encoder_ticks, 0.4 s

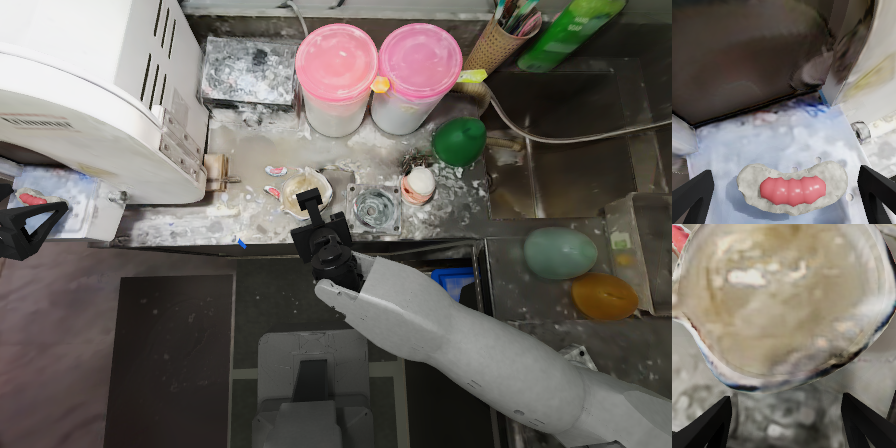R joints -44 -39 74 102 -97 -35 -54, 573 -46 21, 49 16 -86, 31 -95 0, 68. L joints 42 82 -57 -112 86 33 -10, 591 370 209, 66 -25 -71, -35 -94 1, 88. Torso joints -199. Base. Head -8 48. Camera 483 -61 589, 16 -5 -99, -3 -100 4
1546,1603,2888,3204,947,1650,1439,68,2526,2977,1394,778,3022,2422,1937,88,-199,0,0,2048,1958,2597

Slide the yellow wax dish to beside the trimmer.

1502,1647,2913,3131,970,1625,1511,69,2532,3047,1407,692,3091,2401,1878,89,-199,0,0,2048,1958,2597
